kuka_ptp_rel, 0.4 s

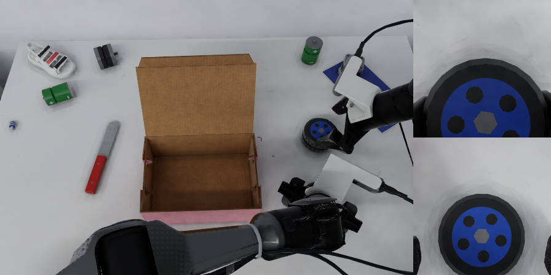R joints -6 108 -66 41 47 -94, 393 -234 65, 26 43 -86, 87 -50 1, 83. L joints -71 132 -104 27 44 -59, 246 -195 30, 44 -26 -86, -50 -86 1, 70. Camera 5 1 706, 49 2 -87, 1 -100 -2

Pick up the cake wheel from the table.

R: GRIP(83.4)
L: PTP_REL {A1 0.00, A2 0.16, A3 -0.42, A4 -0.18, A5 0.47, A6 -0.04}
L: GRIP(83.1)
